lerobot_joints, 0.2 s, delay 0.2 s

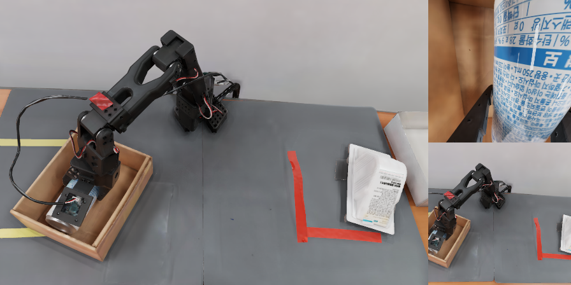R joints 44 17 3 57 -60, 180 -187 37, 19 -17 -97, -31 -94 10, 52. Camera 427 -35 570, -55 9 -83, 2 100 10
{"j1.pos": 44.3, "j2.pos": 16.7, "j3.pos": 2.8, "j4.pos": 56.6, "j5.pos": -59.9, "grip.pos": 46}

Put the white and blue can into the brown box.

{"j1.pos": 44.3, "j2.pos": 18.1, "j3.pos": 4.6, "j4.pos": 53.7, "j5.pos": -60.4, "grip.pos": 10}
